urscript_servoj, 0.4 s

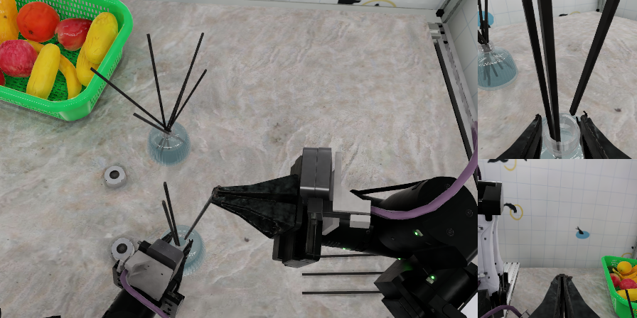R joints 40 50 28 33 -43 3, 157 -31 323, 14 98 14, 98 -15 9, 3. L joints -80 102 11 72 -48 -14, 180 24 74, 85 -48 -21, -50 -87 -1, 28. Camera 4 -5 708, 45 -9 -89, -3 -100 9
servoj([0.7061, 0.8753, 0.4906, 0.5790, -0.7512, 0.0516]) # right
rq_move(247) # right
servoj([-1.4005, 1.7717, 0.1974, 1.2499, -0.8388, -0.2415]) # left
rq_move(176) # left

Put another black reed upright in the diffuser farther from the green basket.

servoj([0.7141, 0.9117, 0.4961, 0.6176, -0.7529, 0.0511]) # right
rq_move(254) # right
rq_move(205) # left
